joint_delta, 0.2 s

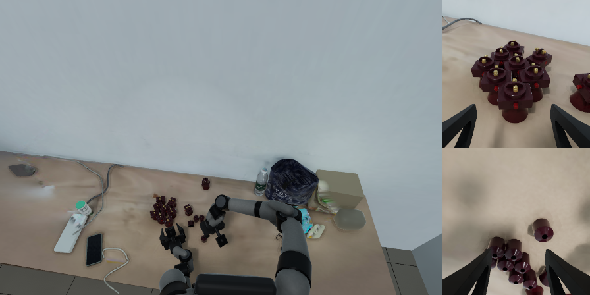R joints -64 8 -84 -82 -51 -48 -56, 342 82 102, 2 0 -100, -55 84 -1, 52. L joints 52 -1 8 -136 -2 7 9, 362 299 77, 88 44 -21, 45 -90 0, 71. Camera -123 33 1240, 67 2 -74, 4 -100 1

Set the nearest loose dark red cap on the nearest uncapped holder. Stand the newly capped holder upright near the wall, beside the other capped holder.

R515448504544501484494499 L500500500500500500500501
